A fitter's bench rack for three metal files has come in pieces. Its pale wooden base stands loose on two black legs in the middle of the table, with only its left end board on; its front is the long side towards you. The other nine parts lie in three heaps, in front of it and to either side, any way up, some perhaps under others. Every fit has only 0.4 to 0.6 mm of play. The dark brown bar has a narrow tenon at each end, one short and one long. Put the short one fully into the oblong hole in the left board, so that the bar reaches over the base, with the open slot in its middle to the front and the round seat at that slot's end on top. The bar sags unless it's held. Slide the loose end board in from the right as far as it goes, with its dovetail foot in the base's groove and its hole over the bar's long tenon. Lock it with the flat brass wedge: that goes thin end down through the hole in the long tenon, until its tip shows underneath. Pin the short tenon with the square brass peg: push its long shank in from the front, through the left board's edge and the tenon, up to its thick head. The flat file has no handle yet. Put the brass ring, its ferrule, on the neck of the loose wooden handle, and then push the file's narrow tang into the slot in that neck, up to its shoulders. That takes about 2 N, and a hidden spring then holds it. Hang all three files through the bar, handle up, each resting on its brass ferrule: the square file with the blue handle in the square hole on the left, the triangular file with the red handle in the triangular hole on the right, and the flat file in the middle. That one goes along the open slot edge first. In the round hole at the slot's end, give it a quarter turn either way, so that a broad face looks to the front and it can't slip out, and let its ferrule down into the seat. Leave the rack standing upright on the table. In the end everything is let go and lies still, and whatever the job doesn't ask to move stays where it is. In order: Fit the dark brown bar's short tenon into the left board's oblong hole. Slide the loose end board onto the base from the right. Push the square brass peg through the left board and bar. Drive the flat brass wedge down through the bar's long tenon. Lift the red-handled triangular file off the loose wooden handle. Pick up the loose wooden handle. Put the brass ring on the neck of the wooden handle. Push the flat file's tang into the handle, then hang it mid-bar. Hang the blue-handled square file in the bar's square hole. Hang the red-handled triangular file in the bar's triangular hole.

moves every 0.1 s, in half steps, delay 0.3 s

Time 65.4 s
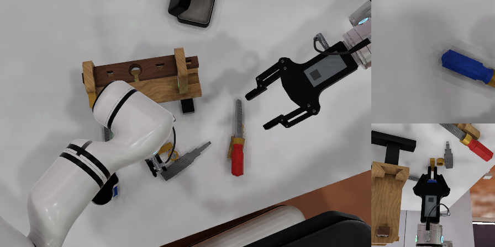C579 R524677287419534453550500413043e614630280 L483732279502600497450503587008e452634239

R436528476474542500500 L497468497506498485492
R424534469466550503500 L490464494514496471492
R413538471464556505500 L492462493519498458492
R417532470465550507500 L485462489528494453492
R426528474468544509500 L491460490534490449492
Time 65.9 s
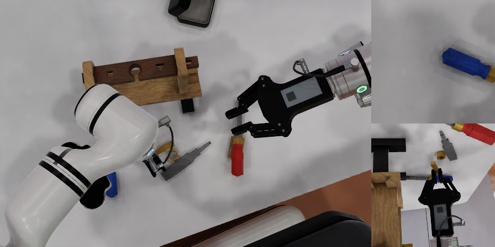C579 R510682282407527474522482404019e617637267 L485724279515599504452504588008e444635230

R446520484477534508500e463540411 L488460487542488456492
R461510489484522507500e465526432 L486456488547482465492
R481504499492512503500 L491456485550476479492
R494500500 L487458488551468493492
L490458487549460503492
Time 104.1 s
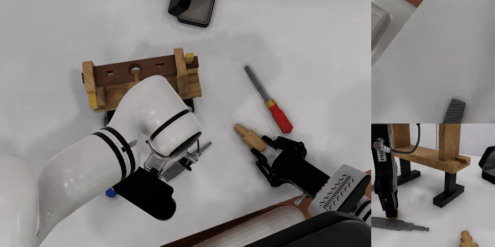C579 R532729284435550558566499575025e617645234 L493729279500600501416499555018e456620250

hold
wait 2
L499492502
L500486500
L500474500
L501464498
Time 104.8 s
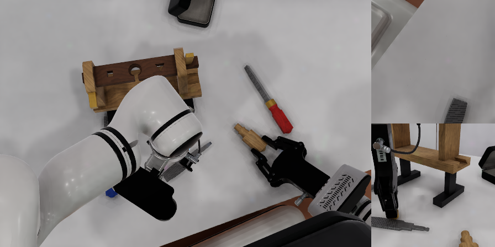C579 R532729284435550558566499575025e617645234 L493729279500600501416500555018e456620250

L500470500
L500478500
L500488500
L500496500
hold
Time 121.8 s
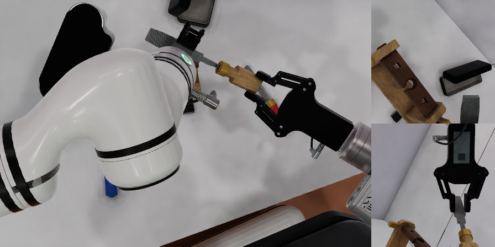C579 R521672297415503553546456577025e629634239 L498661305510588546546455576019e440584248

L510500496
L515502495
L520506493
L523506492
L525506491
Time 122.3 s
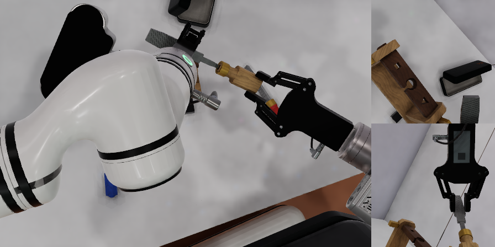C579 R522672297415503553546456577025e629634239 L498661305510588546546455576019e441584249

R498494499 L500500500500500500490
R498492499 L500500500
R498494499
R498494499
R498494499
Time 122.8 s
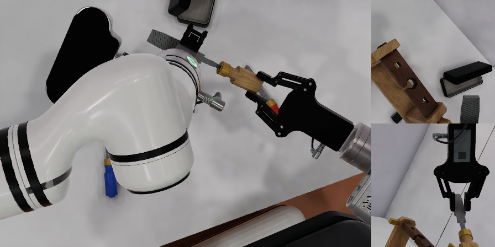C579 R522673297415504553546456577025e629634239 L499662305509588546546455577019e442584249

R498494499 L503498499
R498496499 L501496498499502497490
L501494498498504495490
L500494500497504492490
L503496499
R502504501 L505500498
R502504501 L505500498
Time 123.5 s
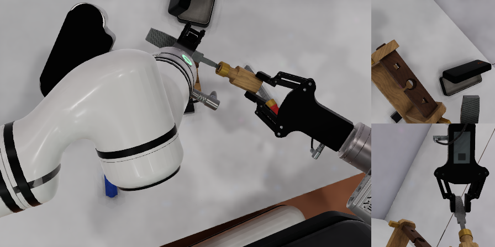C579 R521672297415503553546456577025e629634239 L498661305511588545547455576019e440584248

R502504501 L505500498
R502504501 L508500497
R502504501 L508500497
L506500496
L506502496
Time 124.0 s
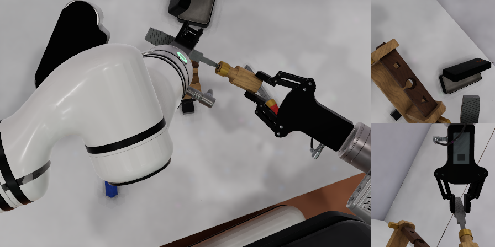C579 R521672297415502553546456577025e629634239 L498661305512589545546455576019e439584248

L507502499
L507502499
L507500499
L510500497
L508500497
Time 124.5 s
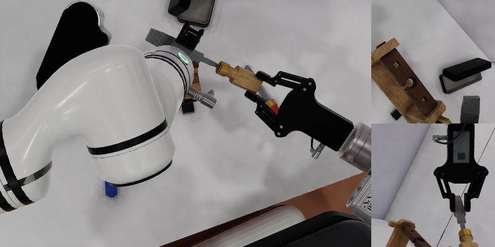C579 R522672297415503553546456577025e629634239 L498661305512589545546455576019e439584248

L508500497
L513502495
L517506494
L521506491
R498496499 L523506490
R498494499 L523504490
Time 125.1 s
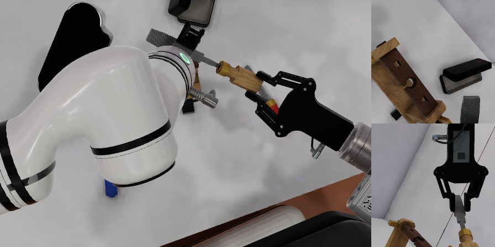C579 R522673297415503553546456577025e629634239 L499662305511589545546455577019e440584248

R496492498 L526504489
R496492498 L500500500500500500490
R496490498
R496490498
R496492498
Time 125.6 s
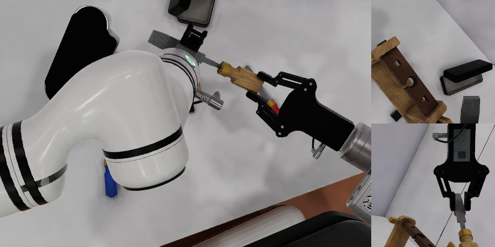C579 R522674297415504553546456577025e629634239 L499662305510588546546455577019e441585249

R496492498
R496492498 L503498499499502497490
R496492498 L501494498498504495490
R498494499 L498492499496504494490
L500492500496504494490
L503496499
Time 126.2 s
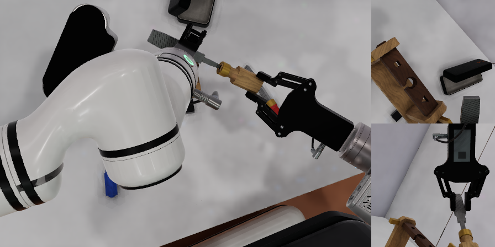C579 R522673297415504553546456577025e629634239 L499662305512589545547455576019e440584249

L503500497
L503500497
L505500498
L505502498
L505502498
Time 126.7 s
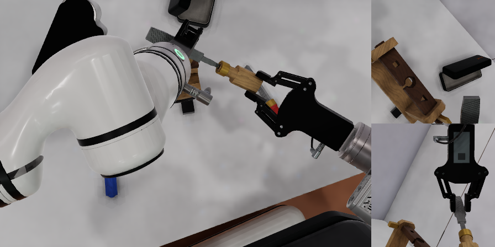C579 R522672297415503553546456577025e629634239 L499661305514589543547455576019e438584247

L505502498
L508500497
L508500497
L508500497
L509502495
L507502494
L509502495
L508502497
L513504495
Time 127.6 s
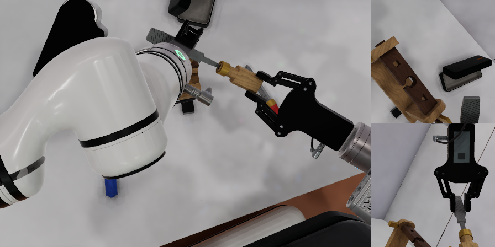C579 R522672297415503553546456577025e629634239 L499661305514589544546455576019e438585247

L518506492
L516504493
L521504491
R498496499 L523506490
R498494499 L523504490
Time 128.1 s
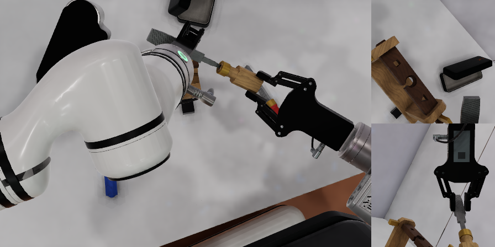C579 R522673297415503553546456577025e629634239 L499662305513589544546455577020e439585248

R496492498 L526504489500504496490
R496492498 L531506487500504496490
R494490498 L529506488498506495490
R494488498 L500500500500500500490
R494486498 L500500500500500500490
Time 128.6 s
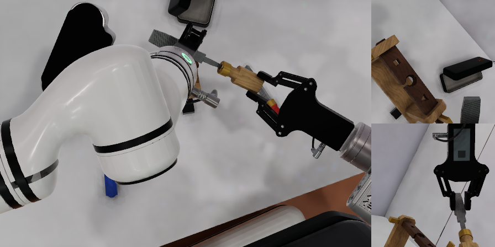C579 R522674298415505553546456577025e629634239 L499663305512589545546455577019e440585249

R494486498
R494486498
R494486498
R494486498 L501496498498504495490
R494486498 L498492499497506492490
R496488498 L498490499496504490490
R498492499 L498490499496504490490
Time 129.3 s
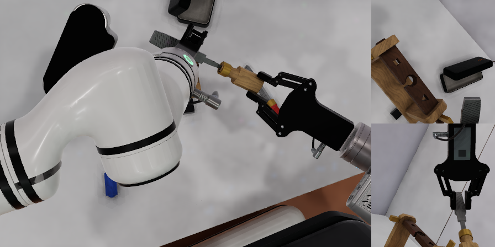C579 R522674298415505553546456577025e629634239 L499662305513589545547455576019e440585248

L501494498496502494490
L501498498
L503500499
L497500503
L495500502
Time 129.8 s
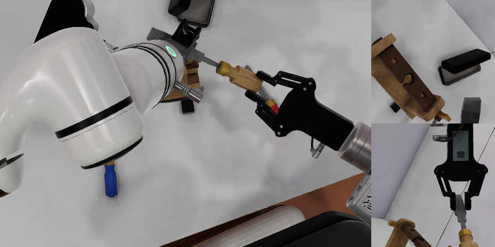C579 R522672297415503553546456577025e629634239 L499661305520589541547455576019e436586246

L493500501
L493500501
L495502502
L495502502
L494502504
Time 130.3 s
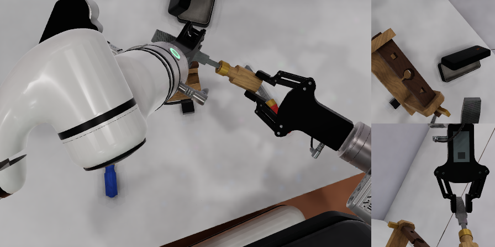C579 R521672297415502553546456577025e629634239 L500661304521589541547454576019e436586246

L497502503
L498500504
L499500502
hold
L503504499
L507506499
L505504498
L505504498
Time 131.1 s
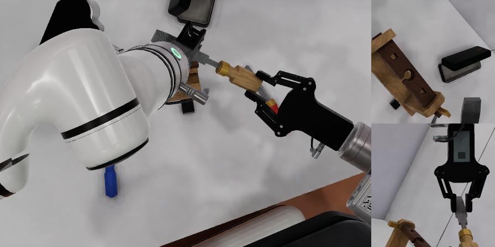C579 R522672297415503553546456577025e629634239 L500661304520589541547455576019e436586246

L509504499
L507504499
L505504498
L507504499
L507504499
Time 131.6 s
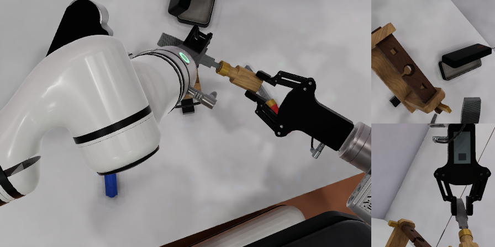C579 R522672297415503553546456577025e629634239 L502662303520589541547455576019e438586247

L507504499
L510506497
L507504499
L507504499
L510504497
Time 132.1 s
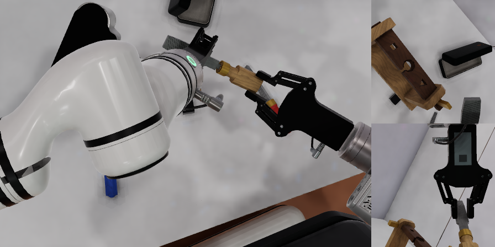C579 R522672297415503553546456577025e629634239 L504663303520589541547455576019e439587248

L512506496
L513504495
R498496499 L511502494
R496496498 L510502496
R496496498 L510502496
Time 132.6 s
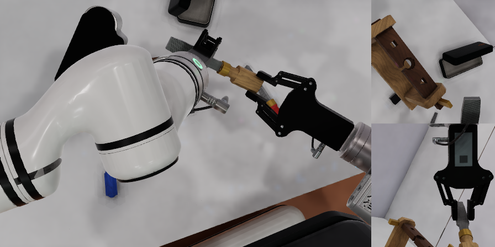C579 R522673297415504553546456577025e629634239 L505664303518589542547455576019e440587249

R498494499 L511502494
R498494499 L511500494
R496494498 L510500496
R496494498 L510502496
R496494498 L510502496
R498498499 L506500496501502498514
R500500500 L503500499500502500511
L502500501500500500508
L494500504
L492496499
L491490496
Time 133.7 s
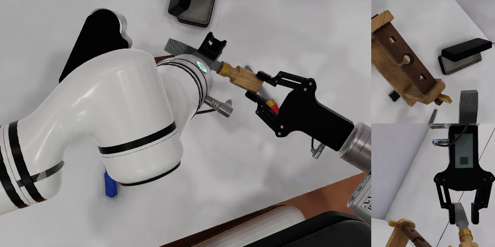C579 R522673297415503553546456577025e629634239 L506664302520589541547454575029e440587249

L486476492500500500500
L482468486499500497500
R497500501502498494490 L459462474499504487500
R496498500506496490490 L440460462498510478500
R494494500518494477490 L407464453498514462500
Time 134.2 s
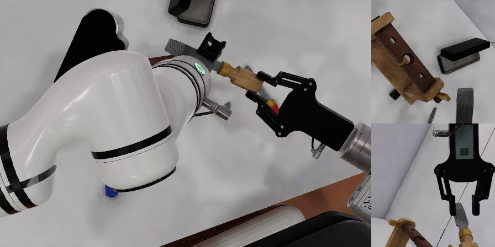C579 R522673297415503553546456577025e629633240 L505660300521589541547454575029e435587243

R490496498526490468490 L396470449496518451500
R496500498516492481490 L420490469493502469500
R491502501523488470490 L428490464491506464500
R491500501521490476490 L452488470498514473500
R487496501525488471490 L418492458490510461500
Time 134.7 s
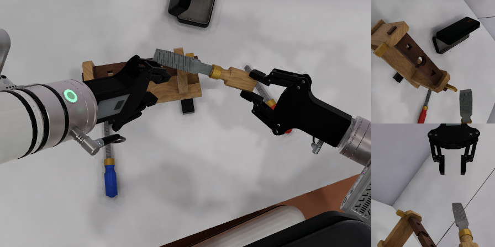C579 R520671297413509549534440572025e631631240 L489651290550579535545442568029e415592220

R478504506538480455490 L416476446496524451500
R470496509545474454490 L402486443491518449500
R468504511546470452490 L444482453494518461500
R464498509547468454490 L463486470495512474500
R461494510548466457490 L485490485497508486500
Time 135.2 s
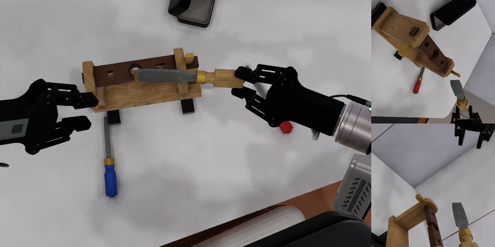C579 R515671298412524541503416555025e632628244 L469647280579557523533429562029e412604209

R461496510548464457490 L497500492
R460492508549460460490 L502502494
R459492505548456461490e450452622 L500502496
R459492505545454464490e439436618 L497502497
R459490500541454467490 L497502497
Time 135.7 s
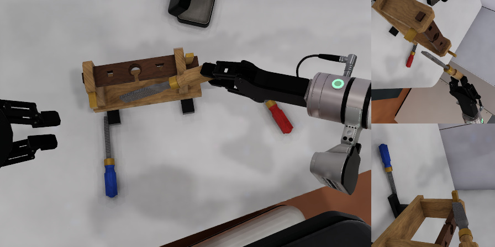C579 R505670300415544529457410509025e628624268 L462644276589544516526426562029e415607217

R461492501544452466490 L500502496
R461490501543450468490
R463490500542448472490
R464488498540446475490
R466488495540444477490
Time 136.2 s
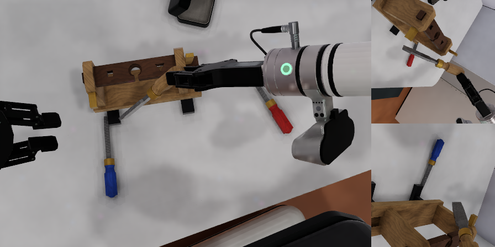C579 R493669298424564512440439448025e606600296 L462645275589544516526426562029e415607217

R466488495537444478490
R468490493534444481490e419434491
R467488495533444483490e462506504
R486514488527442476490
R490522487525442476490
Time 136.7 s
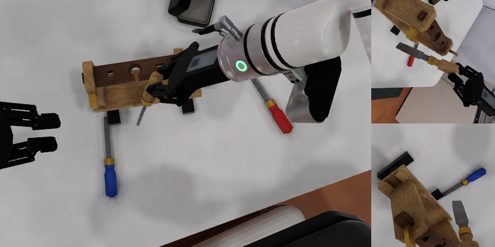C579 R486669297435576501467473410025e583574302 L462645275589544516526426562029e415607217

R491518494515460485490
R495514502511472489490e477534508
R499510508506486491490e489526506
R501508507502494494490
R503502503
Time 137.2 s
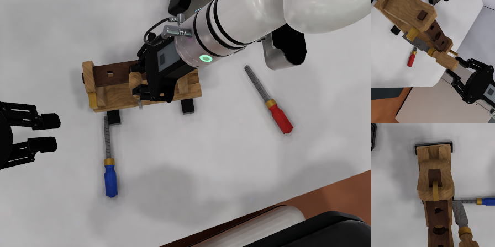C579 R481671297448586494510499401025e574578303 L462645275589544516526426562029e415607217

hold
hold
hold
R501500503
R499498508497500501490
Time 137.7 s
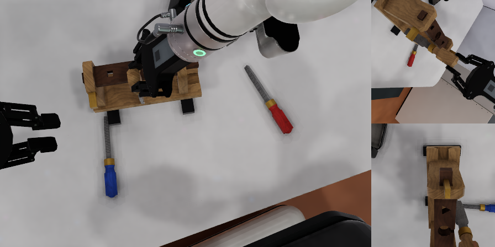C579 R481672298451587493515501401025e572582304 L462645275589544516526426562029e415607217

R497496512496502500490
R499498508
R498498504
hold
R499500502
R501500503
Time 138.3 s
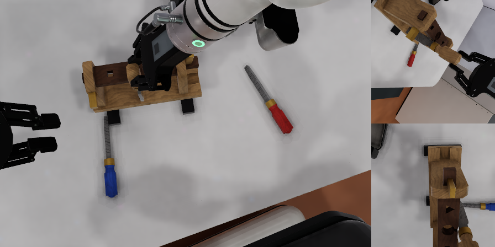C579 R481671300451587492514499401025e572583304 L462645275589544515526426562029e415607217

R501500503
R500502504
R498500504
R499500502
R499500502
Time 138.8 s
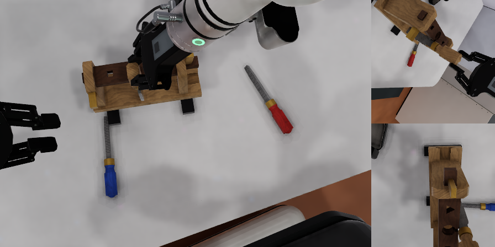C579 R481671300451587492514499401025e572583304 L462645275589544515526426562029e415607217

R498500504
hold
hold
hold
hold
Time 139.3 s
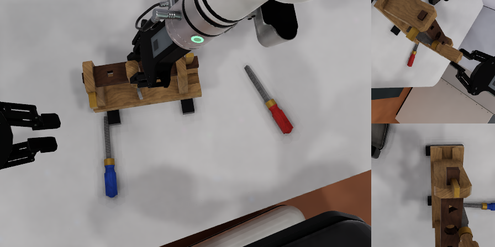C579 R481671301451587492514499401025e572583304 L462645275589544515526426562029e415607217

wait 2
R500500506
R498500510
R498502510
R499502508
R499502508
R499500508
R499500508
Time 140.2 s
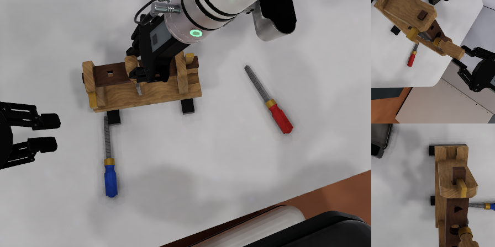C579 R480671303451587492514499401025e572584304 L462645275589544515526426562029e415607217

R498502510
R500502506
hold
R499500502
R498500504
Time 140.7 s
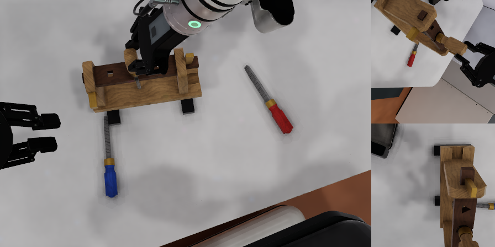C579 R480671305451587492514499401025e571585304 L462645275589544515526426562029e415607217

hold
hold
hold
hold
R500500500498508499490
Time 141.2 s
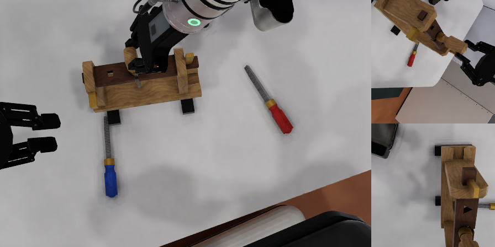C579 R480671306451587492514499401025e571585304 L462645275589544515526426562029e415607217

R500500500498516499490
R499498502500522500490
R498496506502526501490
R498496504504528502490
R498496504504532502490
R498494504504532500490
R497494503504532500490e483494495
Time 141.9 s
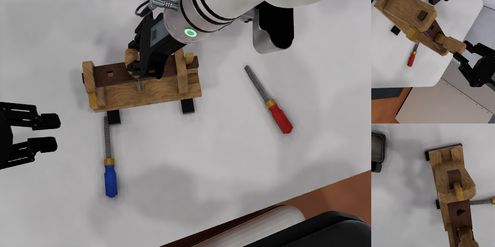C579 R480672306451587501490496401025e570580303 L462645275589544515526426562029e415607217

R497496503504532500490e485510500
R497500501502532501490
R501500498503532499490
R498500499503532499490
R499500497503532499490e466516495
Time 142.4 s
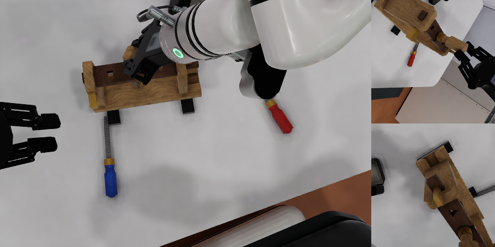C579 R480672306454587517460496408025e565576301 L462645275589544515526426562029e415607217

R501500498503532499490e466522495
R501504498501534498490
R499500497501534498490
R498498499503534499490
R499500497503534499490
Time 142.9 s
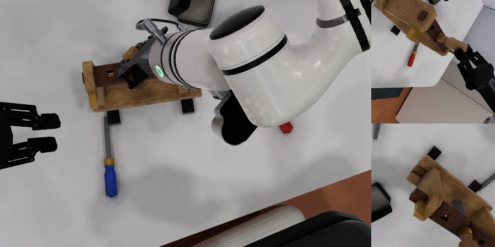C579 R480672306462587531432496427025e557578299 L462645275589544515526426562029e415607217

R499500497501534498490e456516480
R499500497501534498490e459518479
R501502498501534498490
R499500497501532498490
R499498497500528500490
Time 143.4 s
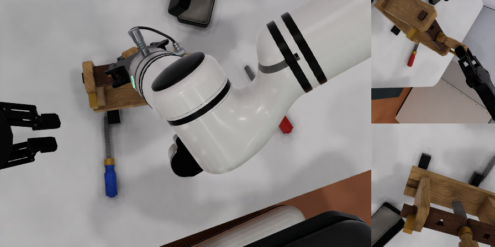C579 R480671306475587542411497454025e545579294 L462645275589544515526426562029e415607217

R499500497500526500490
R500502500501520498490
R499502497501514498490
R501500498502508501490
R500500500
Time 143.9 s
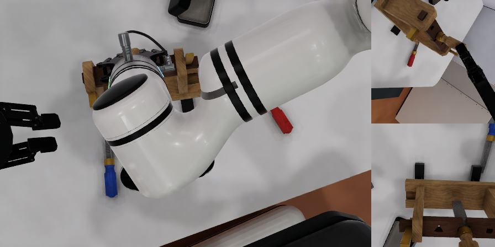C579 R480672306489588547402498481025e536582288 L462645275589544515526426562029e415607217

R499502502
hold
R499502502
R499502502
R499504502
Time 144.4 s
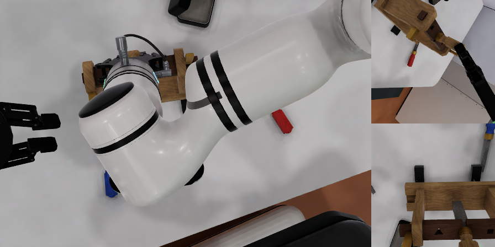C579 R480672306491588547401497485025e534582286 L462645275589544515526426562029e415607217

R499504502
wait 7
R500500500500500500514 L502514496509498506500
R500500500500500500511 L503528493515496511500
R500500500500500500508 L502554486526492521500
L501572481538490529500
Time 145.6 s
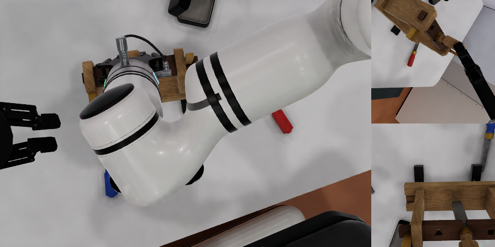C579 R480673306490587548401497485025e534583286 L463646275588545516527425560029e415609211

R501498498 L500588474544488535500
R502494496 L501598472547486543500
R502482490 L501600470546486547500
R503472486 L501598470543488548500
R519470486495506502500 L501596470542490552500
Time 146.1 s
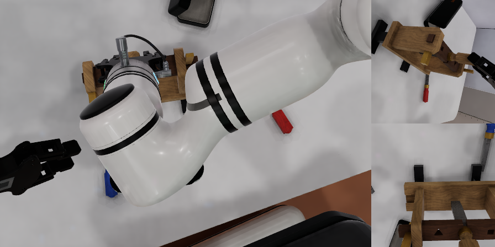C579 R480673306490587548401497485034e534582286 L464662270574557537544418537029e415616187

R535472488490512503500 L504598469539490553500e626554387
R563488500483524506500 L506596470534490555500e646550402
R582506505477532508500 L506594470529490557500
R605520517471542508500 L506592470526490558500
R614530518466548510500 L506594470523488559500
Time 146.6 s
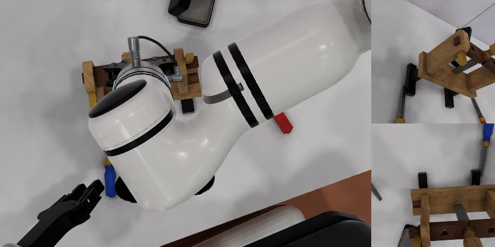C579 R487667302492591542400494494034e542579290 L465691261536564568582444510029e440628154

R620534523465550505500e626534556 L505586472517488552500
R618532522466550503500e626540541 L502576473513488547500
R613532520470546501500 L499552482509492536500
R602528516472542499500 L504532491506498526500e524524514
R569518511481532499500 L499512502505498513500e523514507
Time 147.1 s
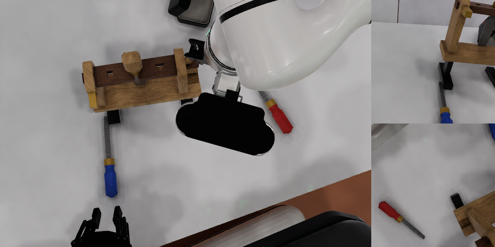C579 R512674305497598518406491532034e564582302 L467713254500560580599487509029e465631144

R548512509487522499500
R523506503494510500500 L497496503
R507500503
hold
hold
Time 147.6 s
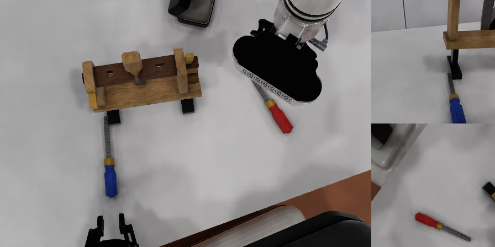C579 R532680308501600500419500558034e583587305 L467719252490556582599502511029e466635146

hold
L499506513
L496512524
L497518540
L494524552
L498526547
L498526536
